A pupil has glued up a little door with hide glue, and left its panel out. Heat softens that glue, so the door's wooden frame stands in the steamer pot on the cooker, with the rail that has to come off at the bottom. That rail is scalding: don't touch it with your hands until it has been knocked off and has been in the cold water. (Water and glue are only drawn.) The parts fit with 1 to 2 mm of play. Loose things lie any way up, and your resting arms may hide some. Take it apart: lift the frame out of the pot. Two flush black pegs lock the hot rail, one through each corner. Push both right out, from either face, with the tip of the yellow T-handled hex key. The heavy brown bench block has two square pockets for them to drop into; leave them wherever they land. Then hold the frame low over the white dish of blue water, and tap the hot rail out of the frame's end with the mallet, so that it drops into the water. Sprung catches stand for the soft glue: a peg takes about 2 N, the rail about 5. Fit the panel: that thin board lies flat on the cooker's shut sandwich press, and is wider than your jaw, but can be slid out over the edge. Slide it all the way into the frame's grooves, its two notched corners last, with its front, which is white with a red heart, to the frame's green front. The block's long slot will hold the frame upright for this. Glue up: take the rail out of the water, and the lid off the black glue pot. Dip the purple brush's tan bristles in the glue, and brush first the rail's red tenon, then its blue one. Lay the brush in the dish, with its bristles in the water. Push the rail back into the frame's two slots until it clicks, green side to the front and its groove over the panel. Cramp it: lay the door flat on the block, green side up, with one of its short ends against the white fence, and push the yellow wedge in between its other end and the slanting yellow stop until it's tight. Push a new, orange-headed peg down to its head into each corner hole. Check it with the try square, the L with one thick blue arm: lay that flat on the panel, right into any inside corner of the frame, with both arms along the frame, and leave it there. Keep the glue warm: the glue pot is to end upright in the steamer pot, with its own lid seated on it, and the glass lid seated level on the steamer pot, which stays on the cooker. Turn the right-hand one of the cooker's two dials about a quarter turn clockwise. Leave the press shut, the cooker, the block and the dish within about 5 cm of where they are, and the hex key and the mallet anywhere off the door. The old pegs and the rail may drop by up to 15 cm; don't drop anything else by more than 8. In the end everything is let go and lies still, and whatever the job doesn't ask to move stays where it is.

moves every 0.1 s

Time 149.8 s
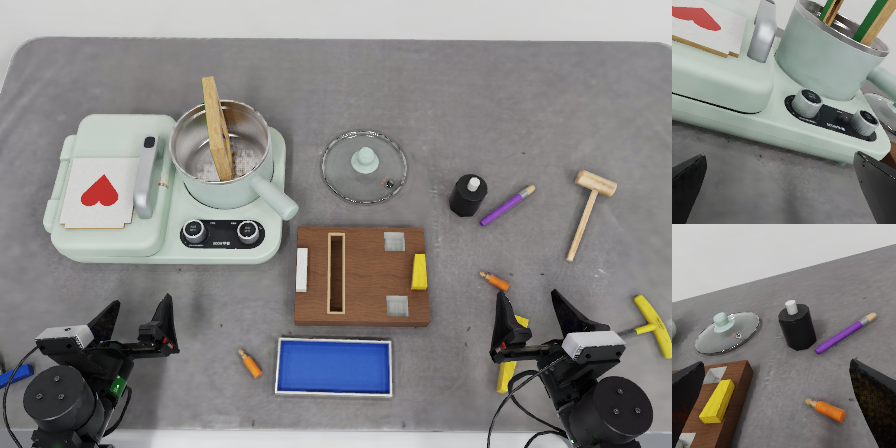C564 R569674308479519596594530514087 L435687309515528595592461497086

R505502500496502502500 L504489509498499501500
R511505500491504504500 L509478518497498502500
R513505499489504506500 L509463525500496503500
R507503499492502505500 L504469518502496502500
R506503499492502505500 L505474518500496502500
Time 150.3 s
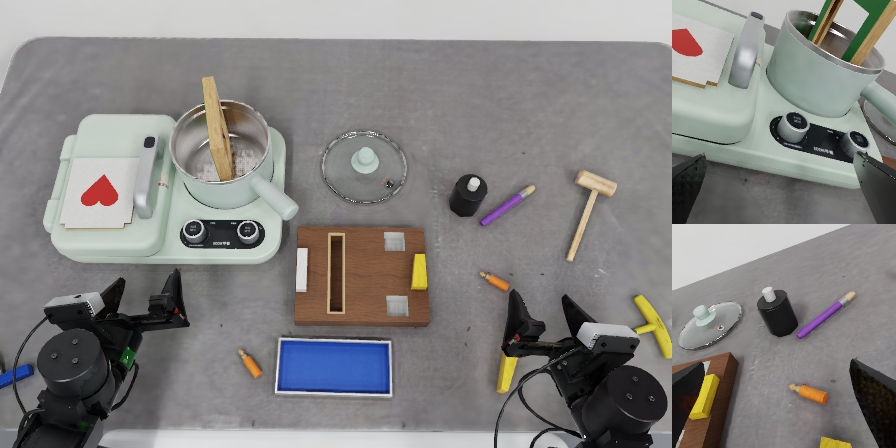C564 R574677308484530594593537504087 L439680316512534593594465501086

R509504500491503505500 L508474521497497502500
R512505499489504506500 L510468525498496503500
R507503499492502504500 L506477517499497502500
R507503499492502504500 L506481517498497503500
R510504500491503505500 L509479522496496504500
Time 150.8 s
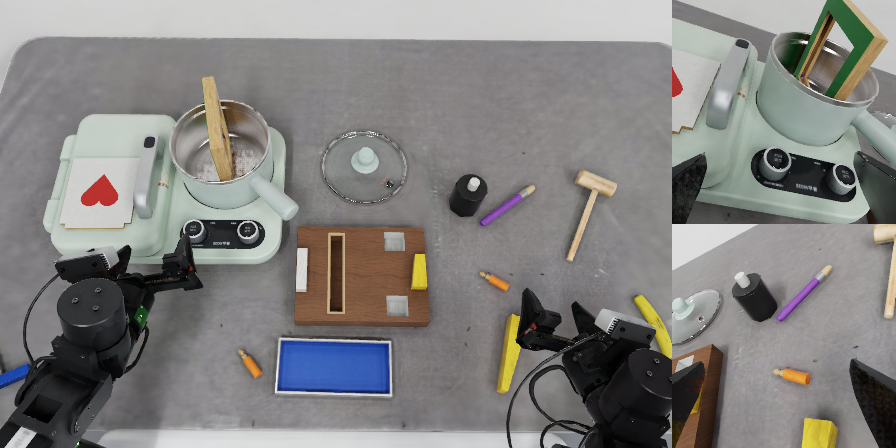C564 R580679308487543589590543492087 L444669326506540592595470506086

R512504500490504506500 L512473527496496505500
R507502500493502504500 L507483517497497503500
R507502499493502503500 L507486518497497504500
R510504499491503504500 L511486524496497506500
R513505499489504505500 L514481530496496507500
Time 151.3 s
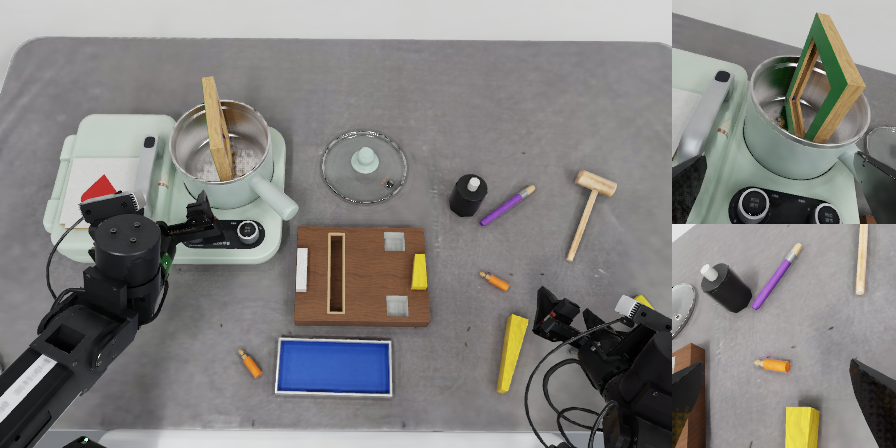C564 R585681308490555583585548478087 L449661337499545589597478512086

R507503500493502503500 L508488519498497505500
R507502500493502503500 L508492520497497506500
R510503500491503504500 L511492527496497508500
R513504500489504505500 L515491533497497509500
R508503499492502504500 L509495521498498506500
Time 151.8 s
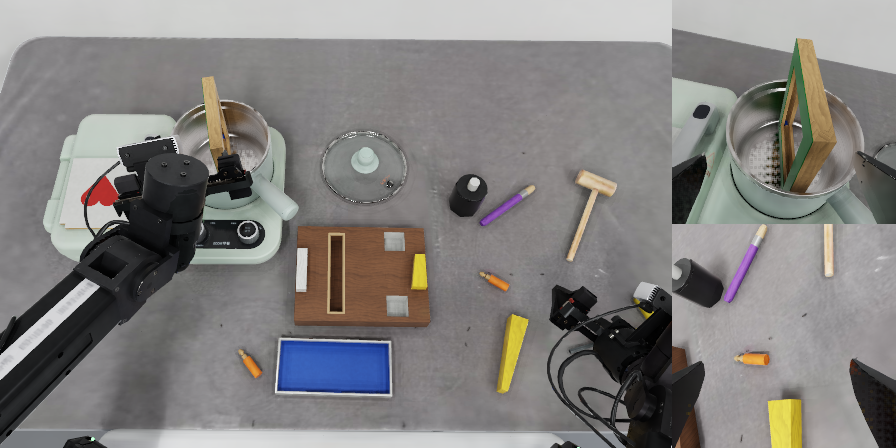C564 R591683308490566574580550466087 L455657350491549587598488517086

R508503499493502504500 L509497521498498507500
R510503499491503504500 L512497528497497509500
R512504500489504505500 L515499533497497511500
R508503500492503503500 L509500522497498508500
R512506498490504504500 L503500508499499504500
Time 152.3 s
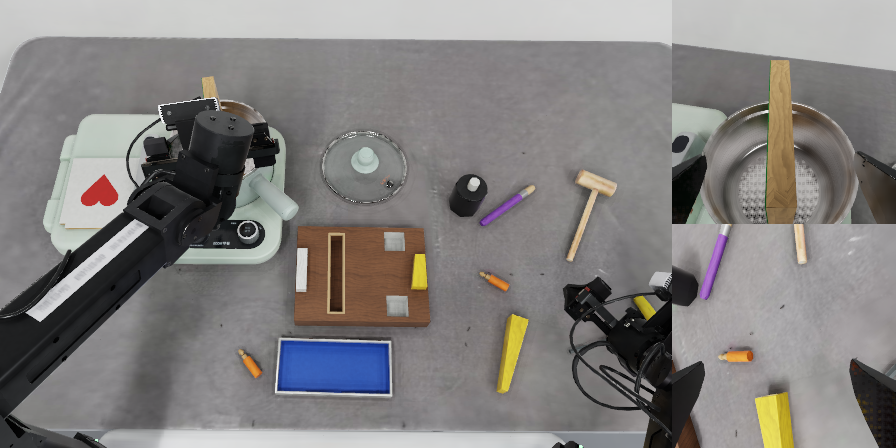C564 R595685308489575565574550454087 L460657361483550585598499520086

R518507498486506506500
R521509498482507508500
R521509497481507508500
R521509497481508508500
R521510496481508508500
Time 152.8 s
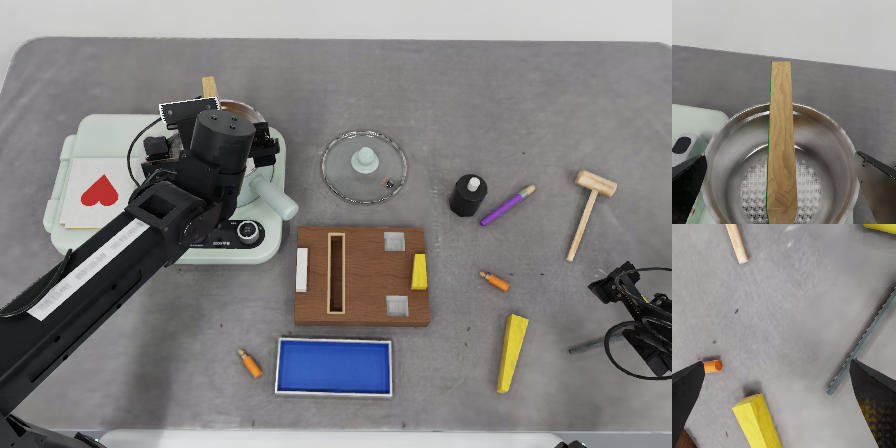C564 R606689308485589544561543433087 L460657361483550585598500520086

R520510496481508508500
R520510495481508509500
R520509495481508509500
R519509494480508509500
R518509494480508509500
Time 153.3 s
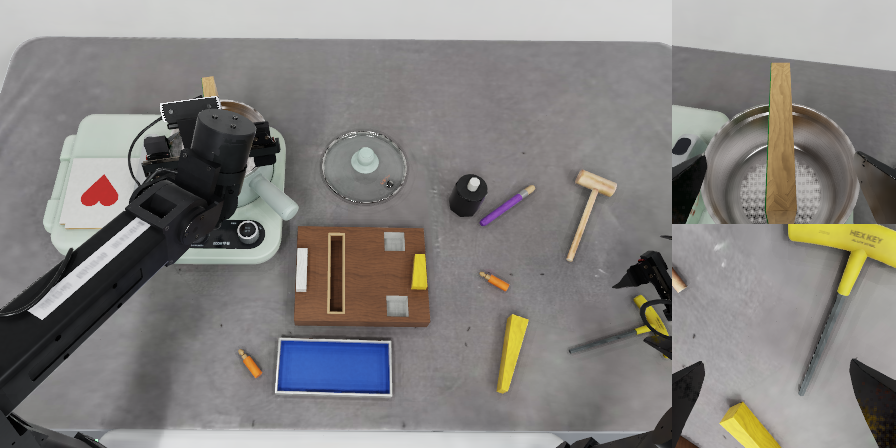C564 R617693309476595520547529416087 L460656361482550585598500520086

R518510494480509510500
R516509493481508509500
R513507493483507508500
R510505494486506507500
R504503494490504505500
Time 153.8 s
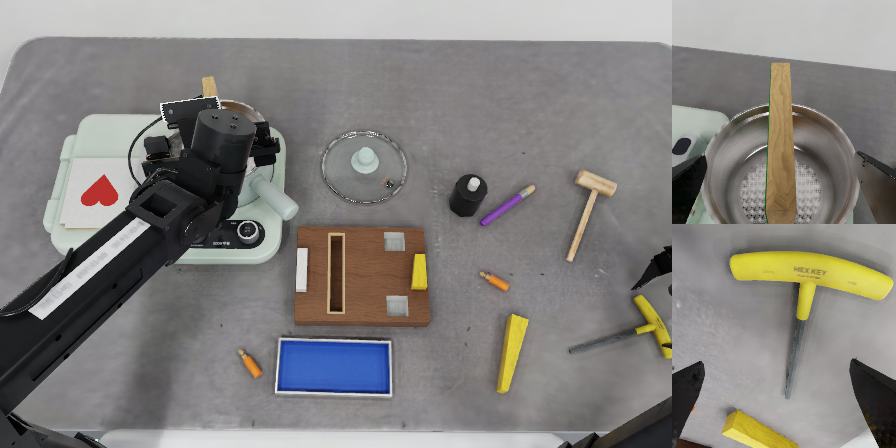C564 R625697308467594501535514407087 L460656361482550585598500520086

R503503494491503504500
R504503495491503504500
R505504495491503504500
R504504495491503504500
R504504495491503505500
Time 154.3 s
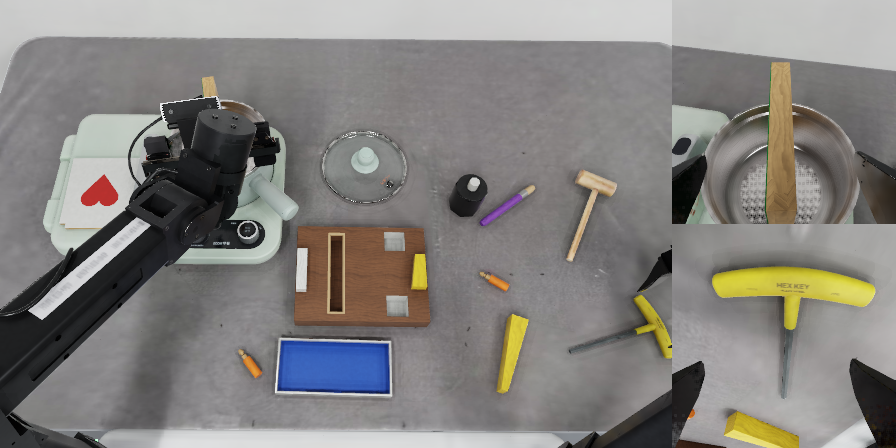C564 R628698308462592494531506405087 L460656361482550585598500520086

R504503495491503505500
R501502495494502503500
R498501495496501502500
R498501495497500502500
R497501495497500502500
R497501495497500501500
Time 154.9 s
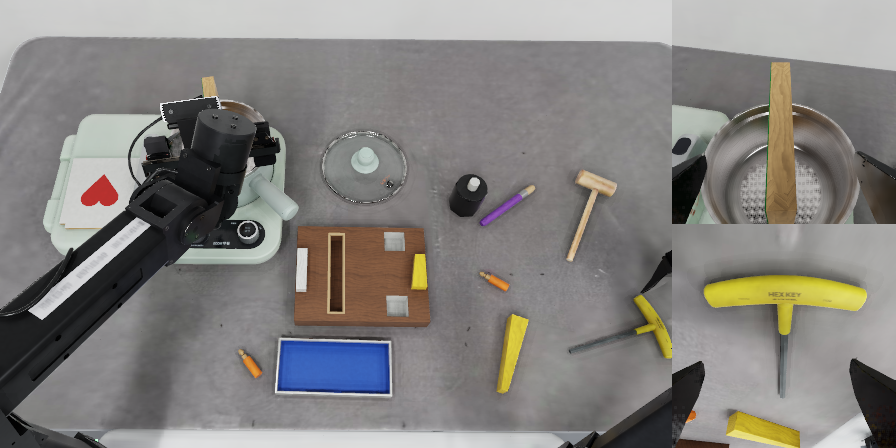C564 R629698308460591491529503404087 L460656361482550585598500520086

R498501496497500501500
R498501497
R498501498
hold
hold
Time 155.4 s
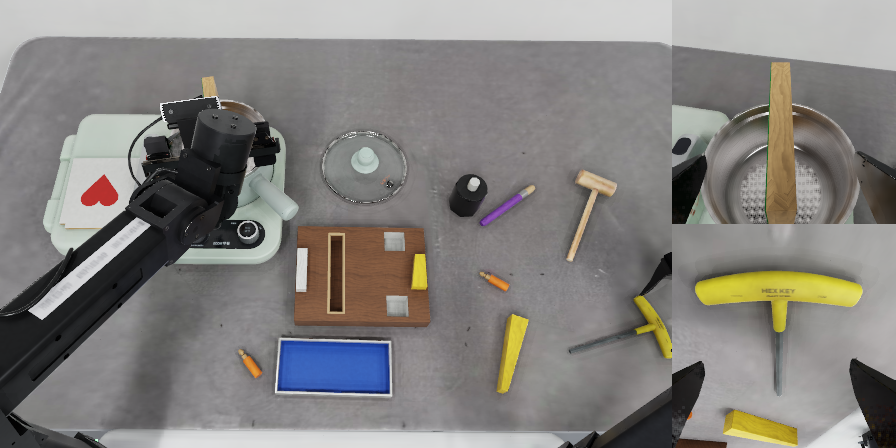C564 R629699307460591489529501404087 L460656361482550585598500520086

R494509498500500500460 L498505510499500501467
R490517497500500499460 L496509517499500501467
R493514499501500498460 L497509515500500500481
R496511501502500497479 L499506513
R497511500502500498492 L500505513
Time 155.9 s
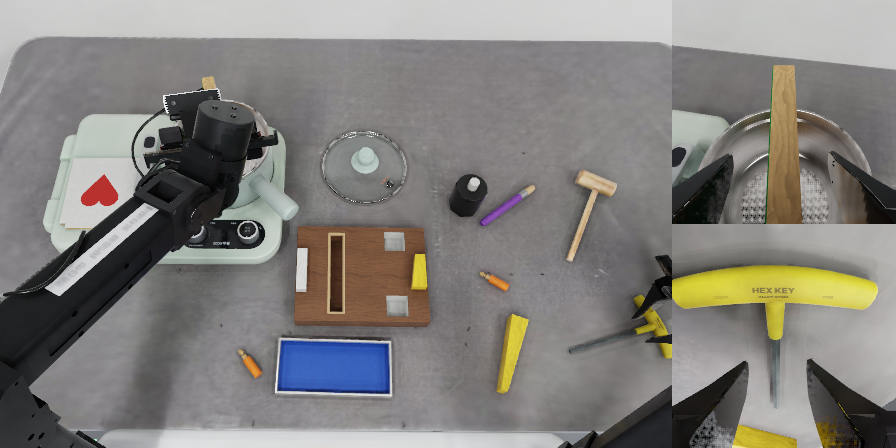C564 R625705305460591488529500404034 L459660367481550584598502521054

R496511500 L499506513
R498507501 L500504509
R498505502 L501502507
R498506502 L501502507
R498506501 L500503508
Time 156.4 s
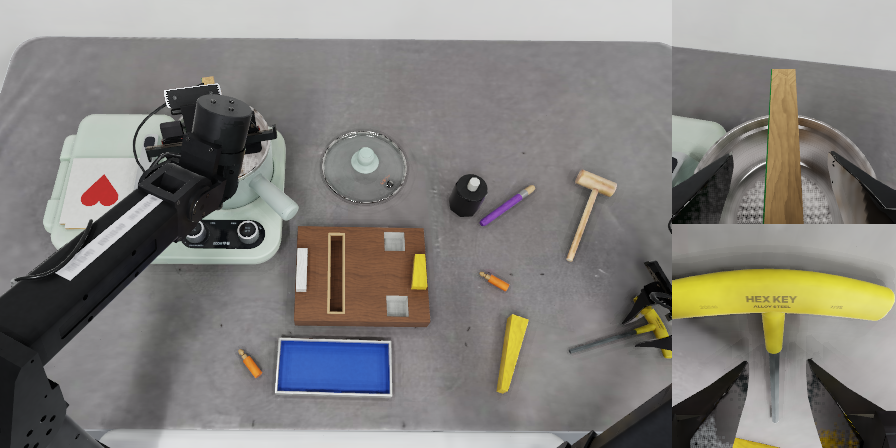C564 R623709305460591488529500404034 L458662371481550584598502521054

R498506501 L500504508
R498506502 L500504508
R499504502 L501502506
R500502502 L501500503
R500501502 L501499501
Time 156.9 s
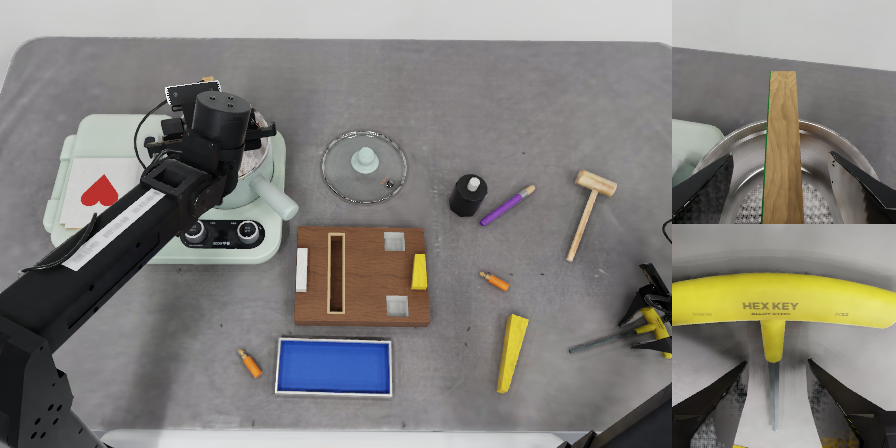C564 R623710304461591488529500404034 L458664373481550584598502521054

R500501502
R500501502
hold
hold
hold
hold
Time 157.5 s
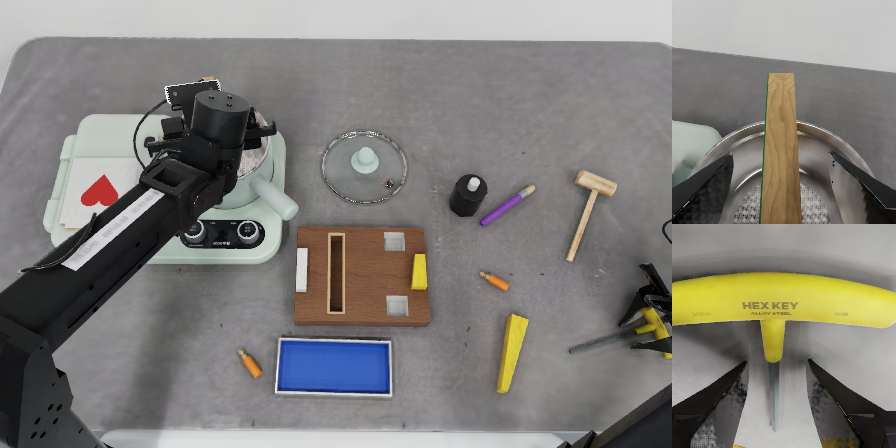C564 R623710304461591488529500404034 L458663373482550584598501521054

R500500501500500500466 L500500500499500500460
R500500501500500500466 L500500500499500500460
R500500500500499499480 L500500500500500500461
R501501499499499499495 L500501500500500500480
R500500499499499499495 L500500500500500500483
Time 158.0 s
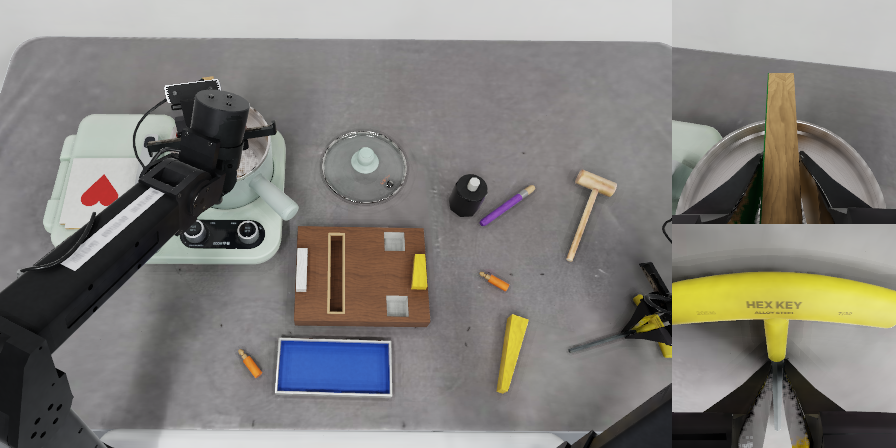C564 R622710305461591489529501404006 L458663373482551584598501520018

R501500499499499499495 L500500500500500500483
L500500500500500500483
R499488499 L500485500
R497476499499500500495 L500470500
R487470501500502501495 L500460500
R476472501499504502495 L499458499
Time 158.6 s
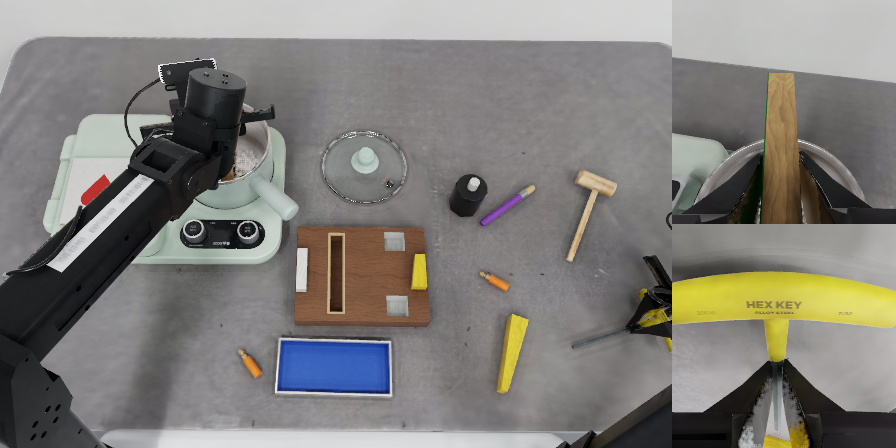C564 R620704306462592489529501404006 L458653373482551584598501520018

R465481503499506503495 L500463498
R460487503499507503495 L501468498
R464491504500507503495 L502476498
R465492506500507502495 L508482498
R464493506500508502495 L513484498499500500490
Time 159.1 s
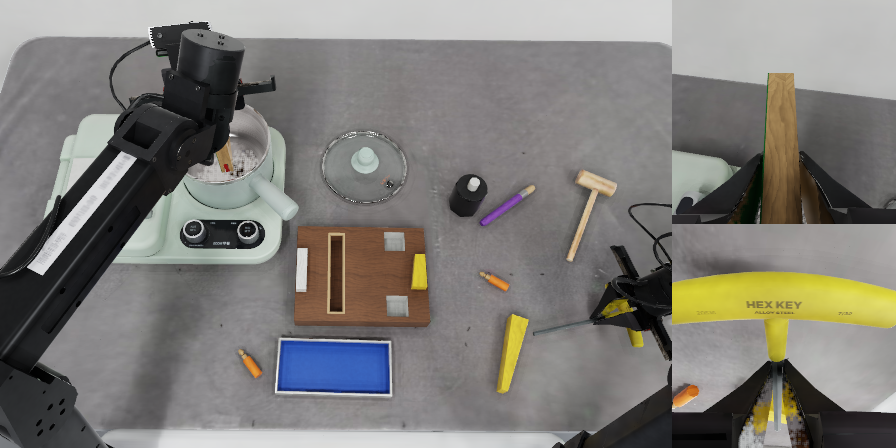C564 R603700308459591491522500402006 L461640373483551584598501519018

R463492506500508503495 L515484497
R463492506500508503495 L521488495499500500490
R462493506500508502495 L529493493498500500490
R462493506500508502495 L533497492
R465493506500508502495 L532500490499500499490
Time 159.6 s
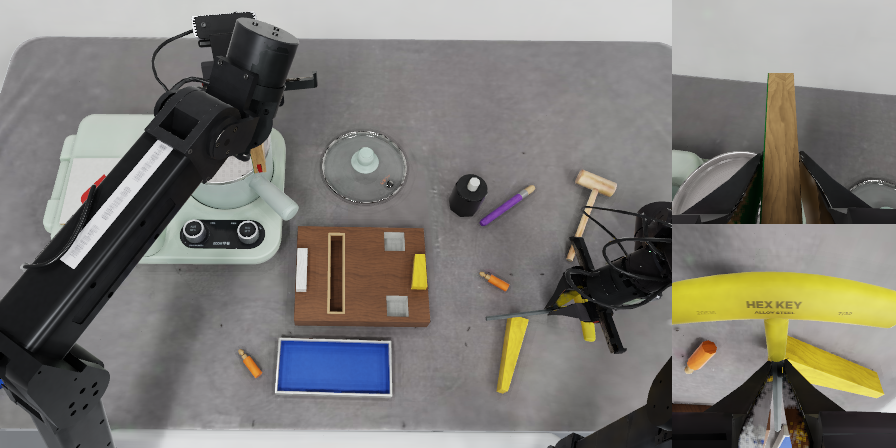C564 R586699311457590495513501401006 L475636371487554583599501515018

R466493506500508503495 L531501489499500499490
R466493505499508503495 L532500489
R476494503499506502495 L521500493
R478495502500505502495 L520502491500499501490
R475495502500505501495 L524503489
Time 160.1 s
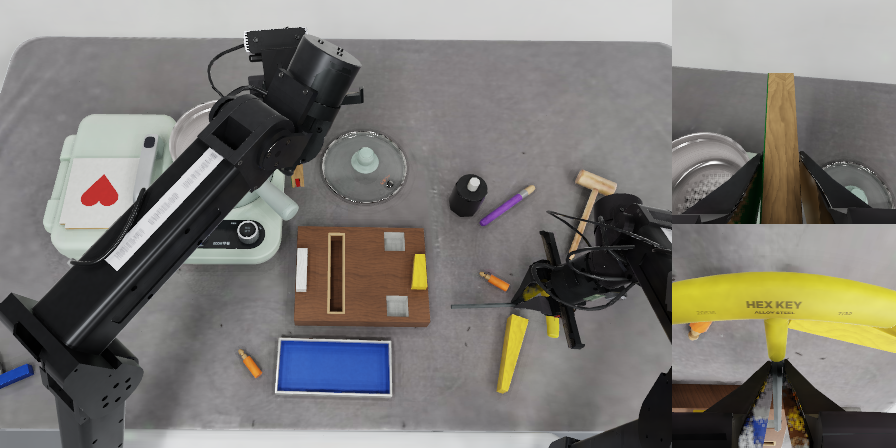C564 R573698313456590498505500400006 L489638366489555583599500513018

R469494503500505502495 L531505485500500500490
R479495503500504502495 L522504489
R491496501500503502495 L518505489501499500490
R499496500 L522506487502499501490
R499496499 L529509483
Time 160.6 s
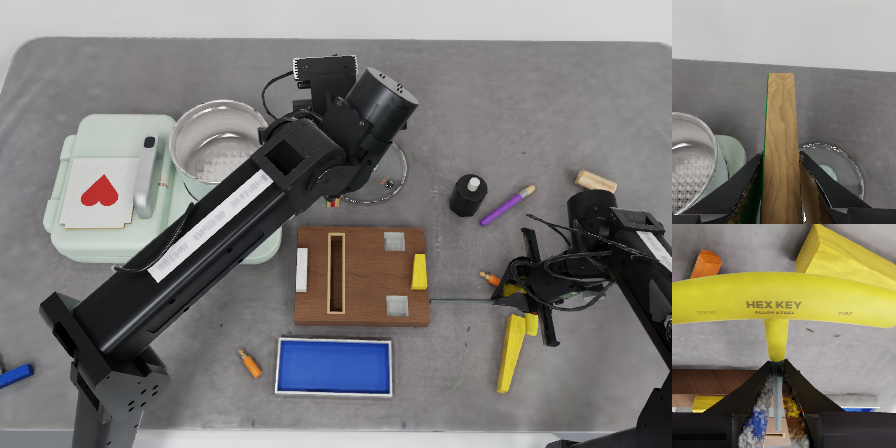C564 R566697314455589500502501400006 L502641359492556583600500510018

R499496499 L521508488
R499496499 L516507488501499501490
R500497499 L519508486502499500490
R500498499 L525512482502500501490
L519511486
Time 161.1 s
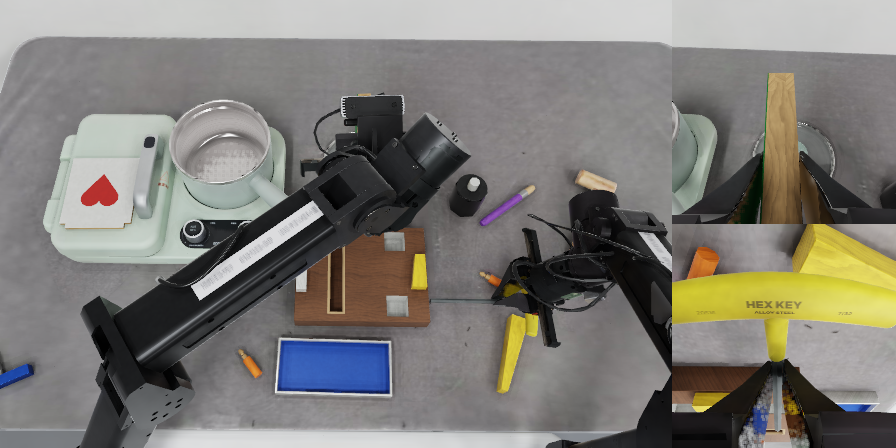C564 R566697313454589500501501400006 L515647351495556583600500506018

L516512487502500501490
L517514485503499501490
L523516480503500501490
L517511485
L514512486503499500490
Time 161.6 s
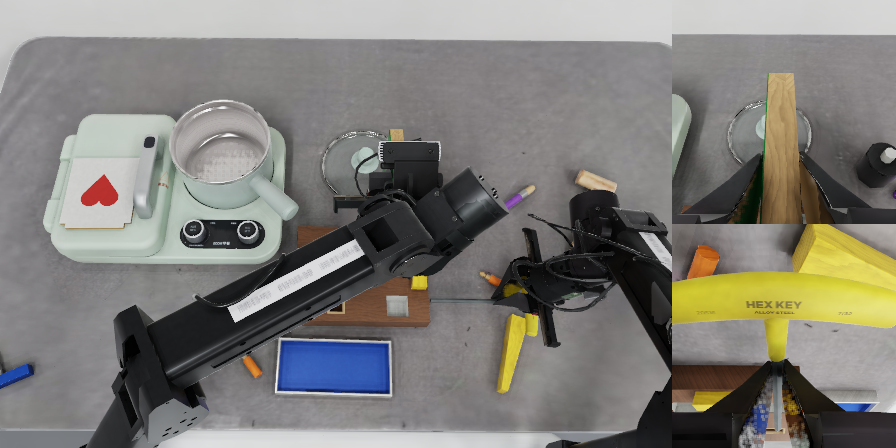C564 R566696313454589500501501400006 L524654343497555583600501503018

L515514484504499500490
L519516480503500501490
L516512484
L510511488503499501490
L507508490504498501490
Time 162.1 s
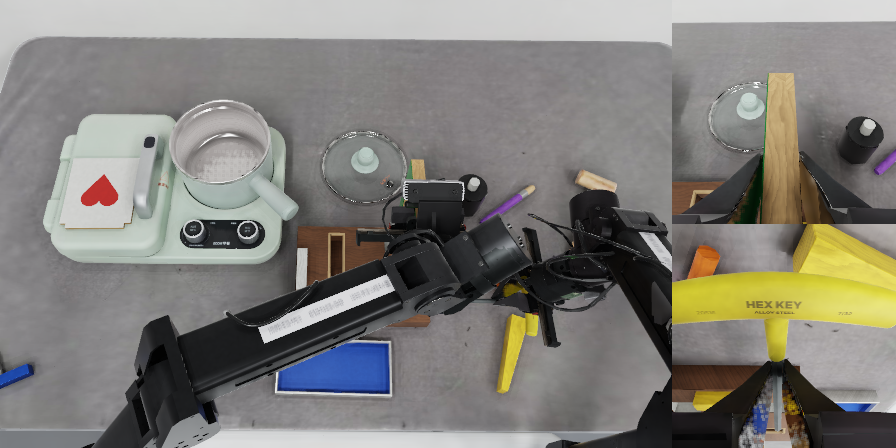C564 R566696313454589500501501400006 L532661335499554584600501500018

L508507490504499501490
L506507491
L503506494
L502504496503498501490
L502504496
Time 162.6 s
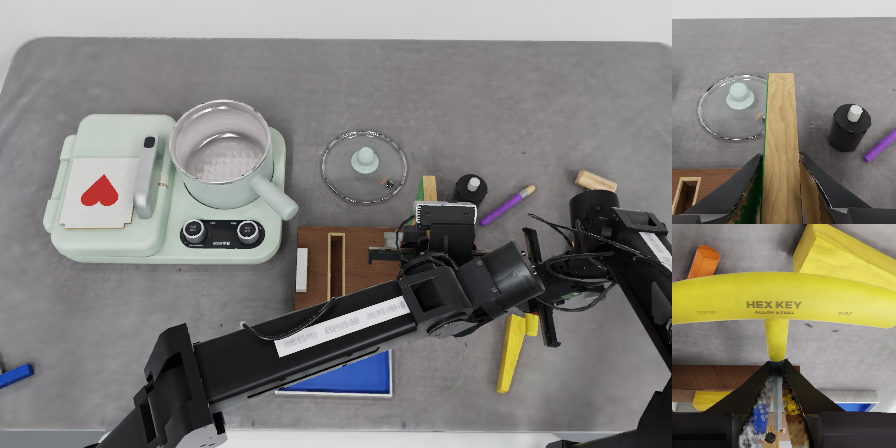C564 R566696313454589500501501400006 L536664331501552585600500499018

L502503496
L501504496502499501490
L501503496
L500501498
hold
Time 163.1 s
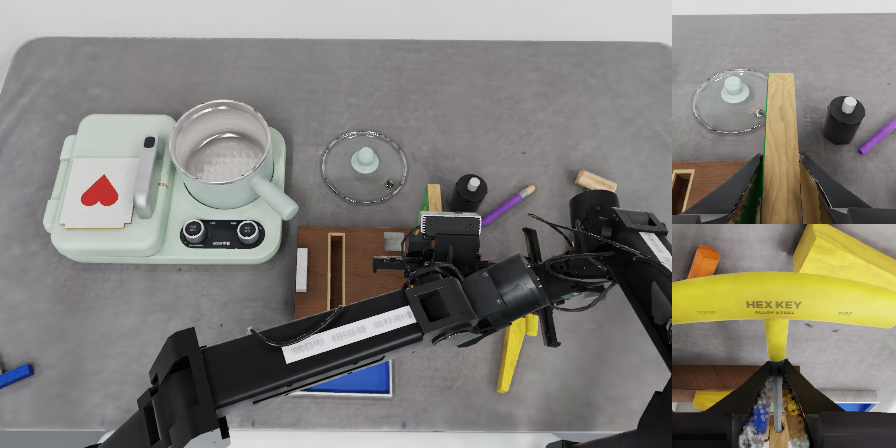C564 R566696313454589500501501400006 L538665329501552585600500498018

L498499501502499501490
L498499501503498501490
L498499501502498501490
L498499501
hold
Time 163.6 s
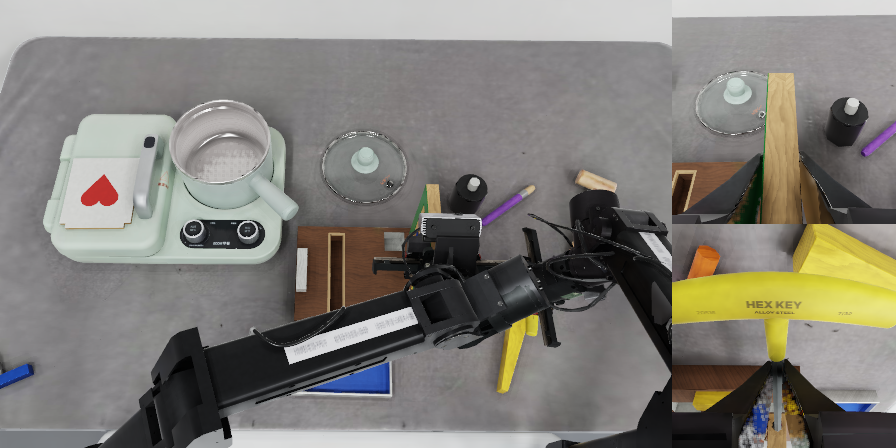C564 R566696313454589500501501400006 L537666329500551586600501500018

L499498500
hold
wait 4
R497500501
R495500501500500499495
R493500501
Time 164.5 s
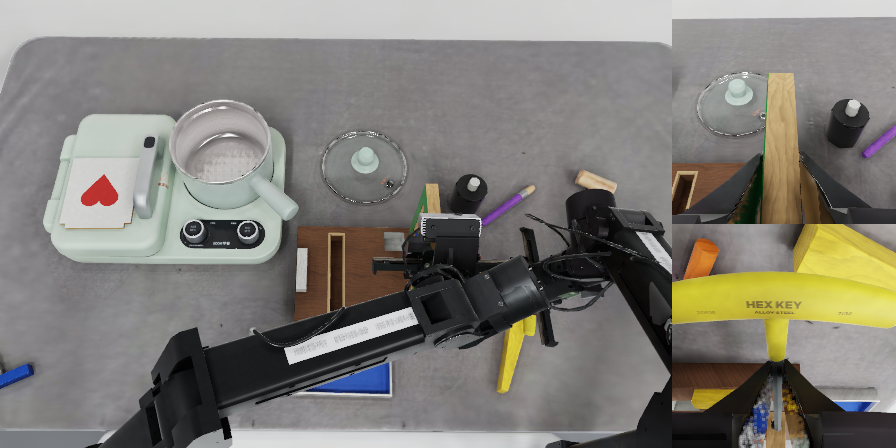C564 R565696313454589500502501400006 L537665329499551586600501500018

R493501501
R496502501
R499502500
L502500500
L502501500
L502500500
L502500500
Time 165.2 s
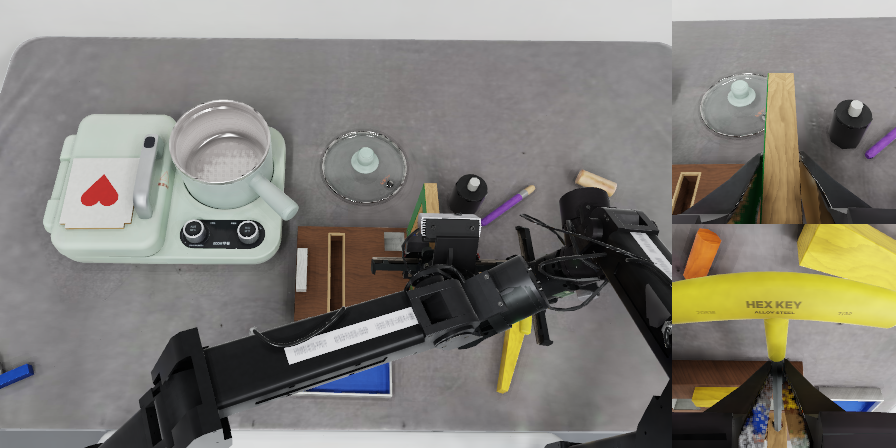C564 R564696314455589500502501400006 L537665329499551586600502500018

L502501500
hold
hold
hold
R498500500500500499495
R497500500
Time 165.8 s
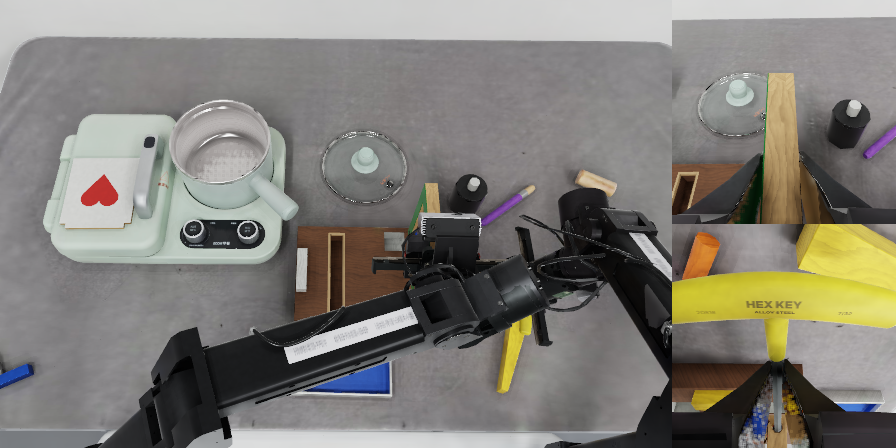C564 R564697314456590500501501400006 L537665329500551586600501500018

R497500500
R498501500
L497500500
R499501501 L496500500501500503490
R497501500 L497501500
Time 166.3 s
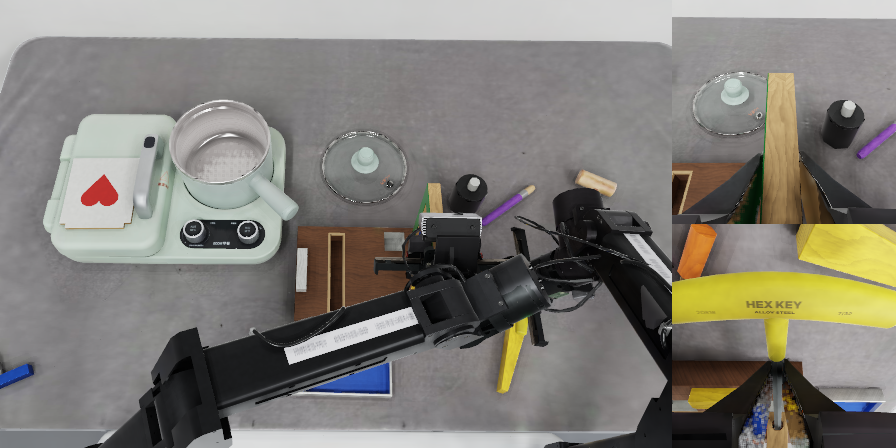C564 R562697313455589500502501400006 L538665329500551586600499500018

R495500500 L497500500
R494498500 L498499500
R494498500 L498499501
R494499500
R493499500
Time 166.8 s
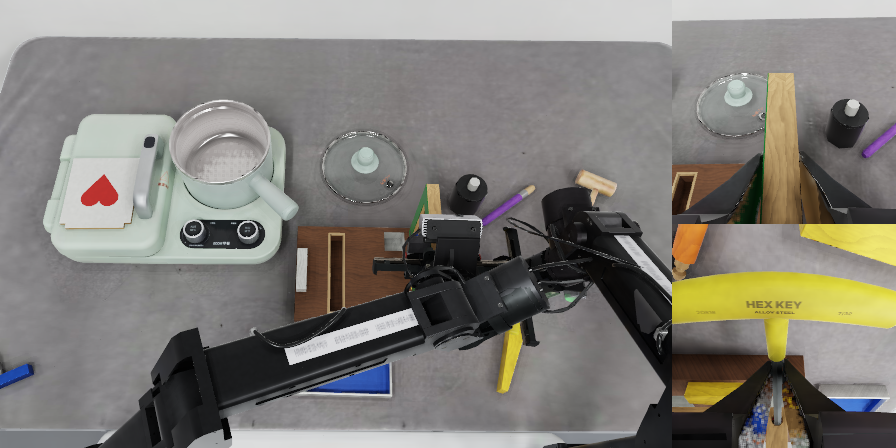C564 R559697313456590500501501400006 L537666329500550586600502500018

R495499500
R498499500
hold
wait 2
R507499500501500499495
R515499500
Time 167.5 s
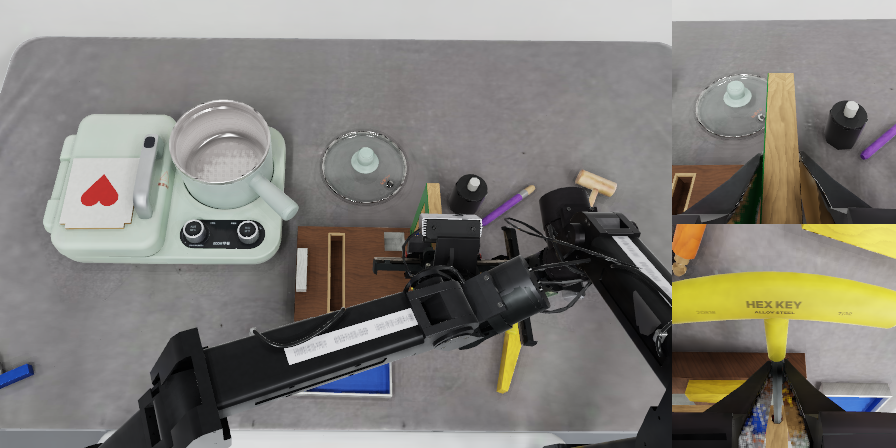C564 R560696314456590501501501400006 L537665329500550587600501500018

R519499499
R518499499501500499495
R515499500
R513499501
R510497505
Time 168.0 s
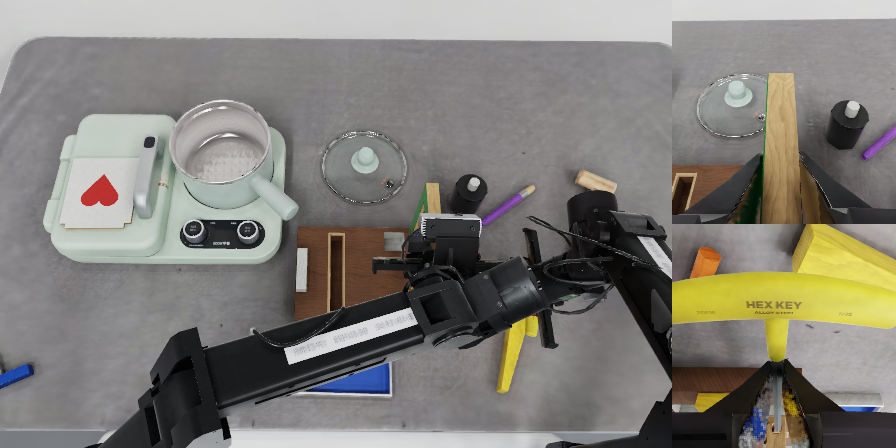C564 R567696313456590502500502400006 L537665329500550586600501500018

R508496508
R505493520
R502490530
R499493536
R498497536
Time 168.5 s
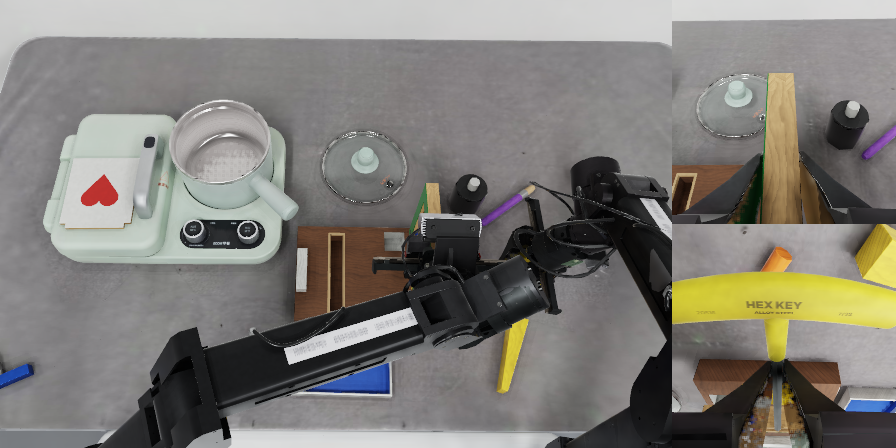C564 R568693326456590502501503400006 L537665329500550586600501500018

R498500531
R499503526
R499506522
R499508519
R499507516
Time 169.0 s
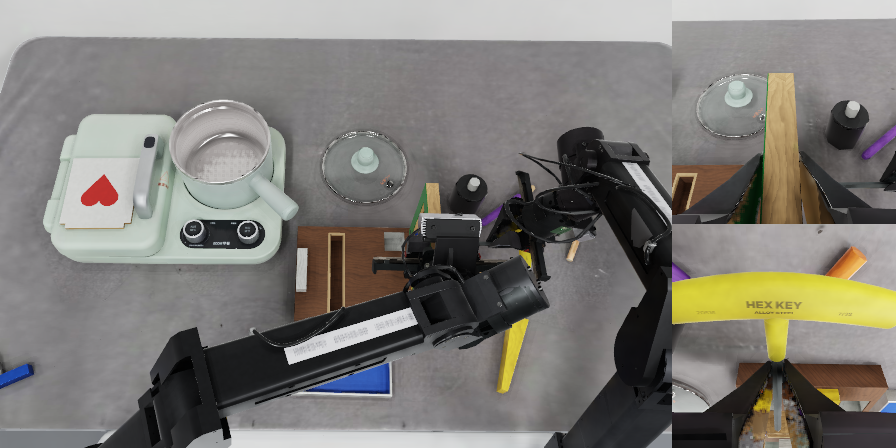C564 R566695337456590501501502400006 L537665329500550586600501500018

R500505514
R501504512
R501504510
R498503506
R495502504
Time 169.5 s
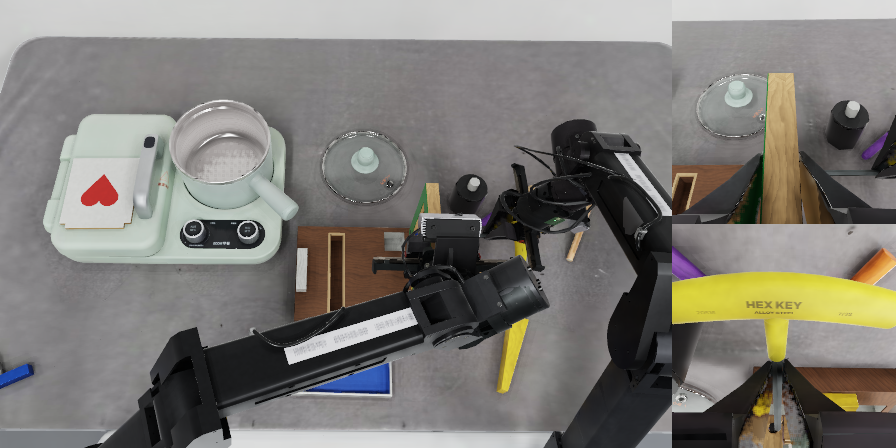C564 R565696341456590501501502400006 L537665329500550586600501500018

R496501503
R497501502
R497501502
R498501502
R500501502
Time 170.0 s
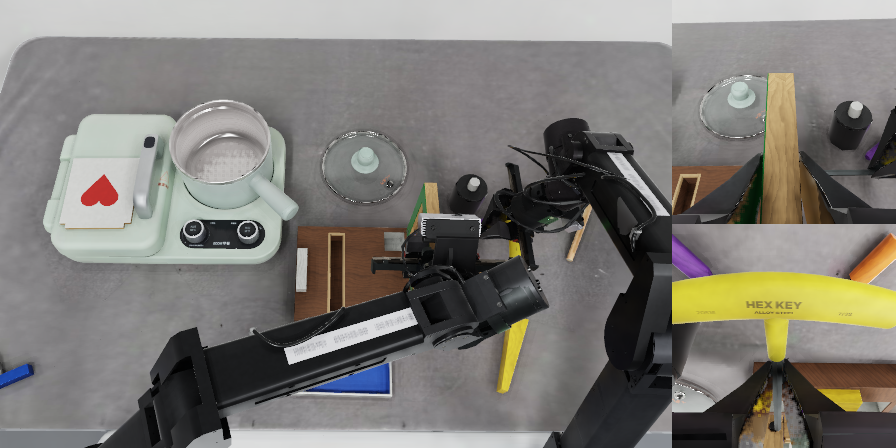C564 R564696341456590501501502400006 L537665329499550587600502500018

R501501502 L502500499
L502500499
L502500499
L502500499
hold
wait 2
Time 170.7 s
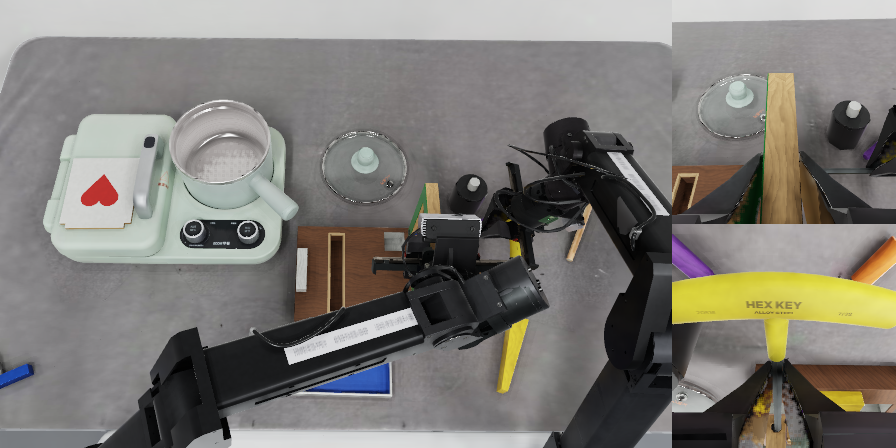C564 R564696341457590502500502400006 L537665329499550587600502500018

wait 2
R498500500
R498500499500500501495
R498500500
R498499500
R497499500
R496498501
R493499501
R491500500
R489500499
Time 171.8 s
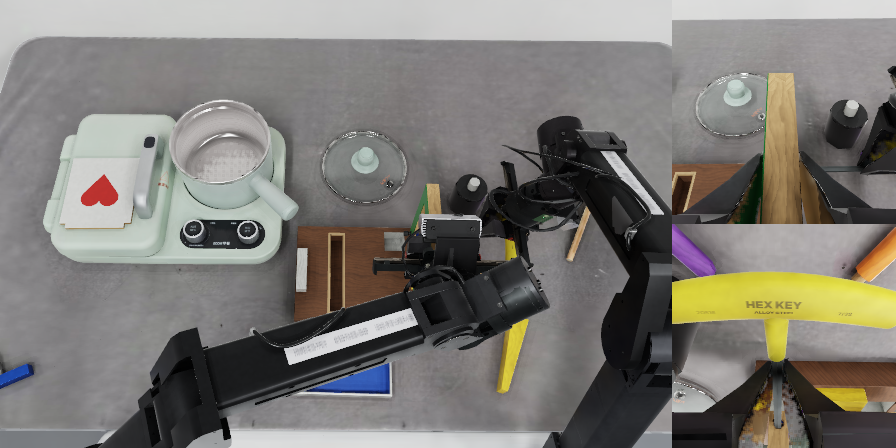C564 R562696342457590502501502400006 L538665329500550586600500500018

R491500498
R493500499 L497500501
R494500499 L496500501
R496499499 L496499501
L497499502
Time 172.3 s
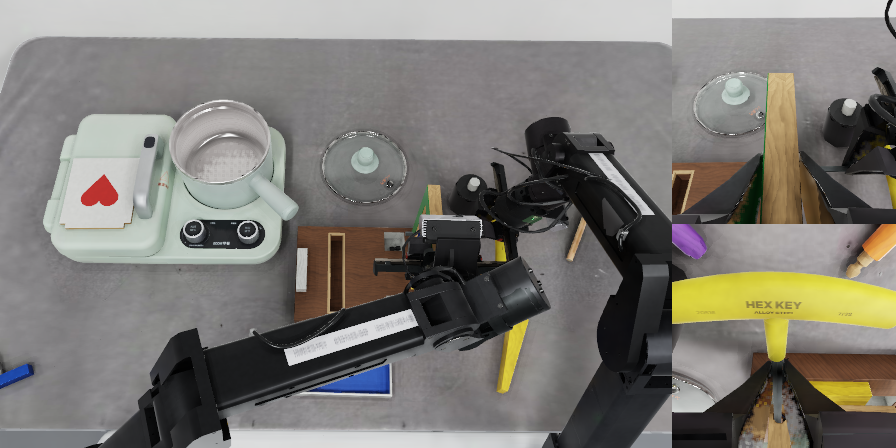C564 R558697341456590501501502400006 L538665329500551586600500499018

L498500502
L498500501
hold
hold
hold
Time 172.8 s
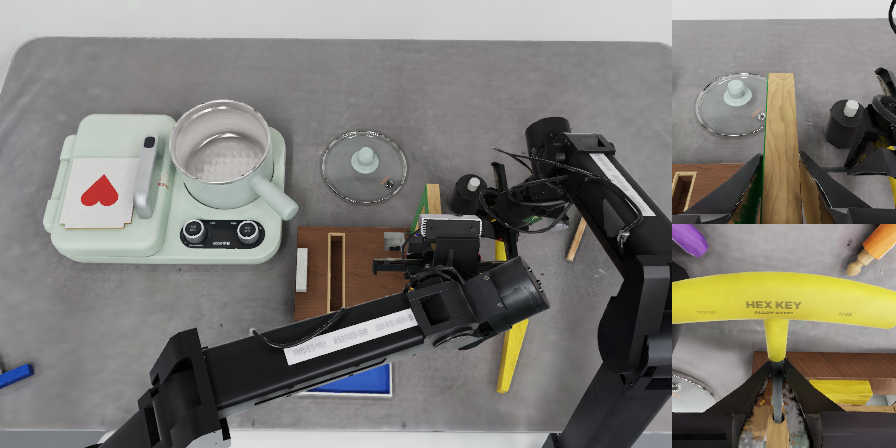C564 R558696341456590502501502400006 L537665329500550586600501500018

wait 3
R509501500500500501495
R516501500
R519501499
R517501498
R513500498500497501495
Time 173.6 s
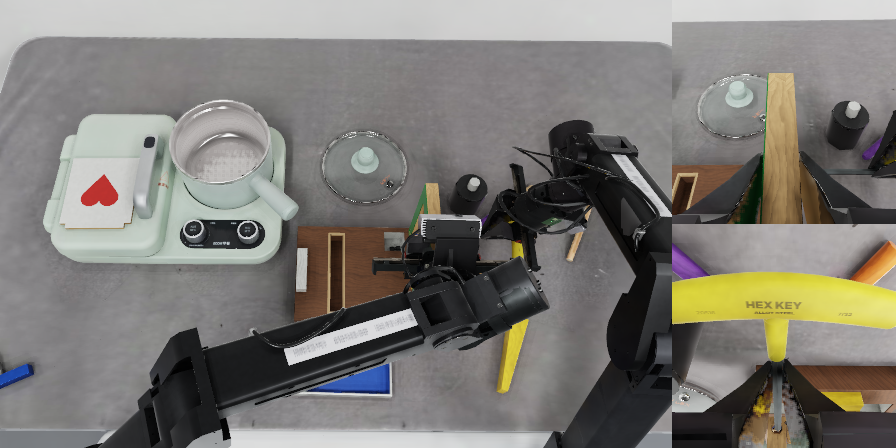C564 R566696341455589502499502400006 L537665329499550587600501500018

R513499498
R516496492500495500495
R520493485500493500495
R524490478500491499495
R526488474501490499495
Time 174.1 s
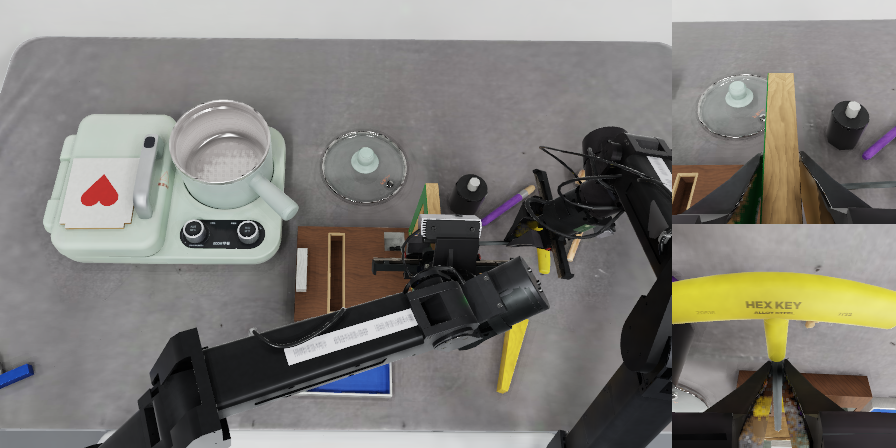C564 R575693336454589500507503400006 L537665329499550587600501500018

R525490473500489499495
R526493472500489499495
R526496470499488499495
R527497469499488498495
R517498479500491499495
